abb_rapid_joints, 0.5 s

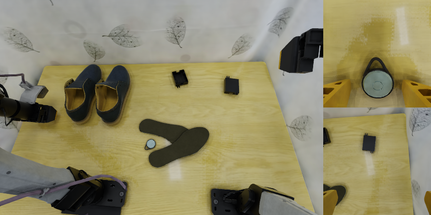R joints -12 78 98 -83 -5 -10, 282 -274 305, 47 -1 -88, -1 -100 0, 94. L joints 51 107 64 -39 11 51, 244 486 13, 23 -1 -97, -2 -100 0, 54. Camera 54 1 562, 41 6 -91, 7 -100 -4
T_ROB_R: MoveAbsJ [-12.0,77.8,97.7,-82.6,-5.0,-10.3], vmax, fine, tool0;
T_ROB_R: g_MoveTo 94.0;
T_ROB_L: MoveAbsJ [51.3,107.5,64.4,-39.1,11.0,51.5], vmax, fine, tool0;
T_ROB_L: g_MoveTo 53.7;

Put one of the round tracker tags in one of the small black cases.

T_ROB_L: MoveAbsJ [51.0,107.4,63.6,-38.3,10.9,49.9], vmax, fine, tool0;
T_ROB_L: g_MoveTo 54.3;
